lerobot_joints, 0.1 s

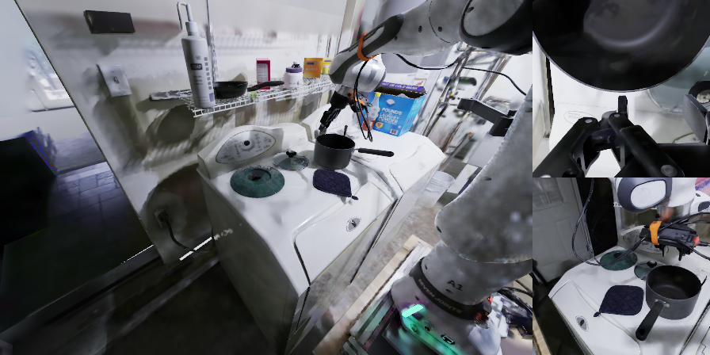R joints -24 11 -3 -111 18 136 -49, 611 -260 177, 33 7 -94, -21 98 0, 55. Camera 79 477 499, 65 -49 -58, -59 -81 1
{"j1.pos": -24.0, "j2.pos": 10.7, "j3.pos": -2.6, "j4.pos": -110.8, "j5.pos": 17.5, "j6.pos": 135.8, "j7.pos": -49.1, "grip.pos": 63}

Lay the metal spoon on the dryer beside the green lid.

{"j1.pos": -27.2, "j2.pos": 8.1, "j3.pos": -2.4, "j4.pos": -113.8, "j5.pos": 24.1, "j6.pos": 137.5, "j7.pos": -58.3, "grip.pos": 63}
